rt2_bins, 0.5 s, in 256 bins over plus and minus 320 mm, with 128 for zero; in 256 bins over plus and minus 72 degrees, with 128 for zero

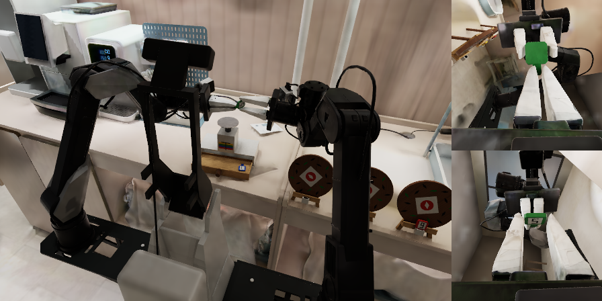R 380 -21 290, 1 100 6, 17 5 -98, 25. L 360 10 288, 9 -100 0, -23 -2 97, 9. Camera -317 -201 652, 76 26 -59, 32 -95 0

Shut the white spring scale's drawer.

0 128 128 129 128 128 128 205 128 129 128 128 128 128 191
